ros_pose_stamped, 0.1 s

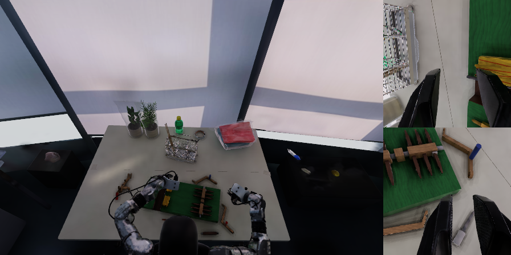R 319 -245 132, 55 58 -60, 82 -52 24, 20. L 397 78 96, 54 -38 -75, -76 15 -63, 36. Camera -104 -17 1073, 69 -1 -73, 2 -100 3
right_pose: {position: {x: 0.3190, y: -0.2448, z: 0.1316}, orientation: {x: -0.759, y: -0.476, z: -0.431, w: 0.110}}
right_gripper: {position: 0.0196}
left_pose: {position: {x: 0.3965, y: 0.0780, z: 0.0957}, orientation: {x: -0.559, y: 0.749, z: -0.338, w: 0.111}}
left_gripper: {position: 0.0362}

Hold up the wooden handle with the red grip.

right_pose: {position: {x: 0.3188, y: -0.2448, z: 0.1316}, orientation: {x: -0.758, y: -0.476, z: -0.431, w: 0.110}}
right_gripper: {position: 0.0208}
left_pose: {position: {x: 0.4014, y: 0.1048, z: 0.0993}, orientation: {x: -0.619, y: 0.678, z: -0.384, w: 0.096}}
left_gripper: {position: 0.0370}
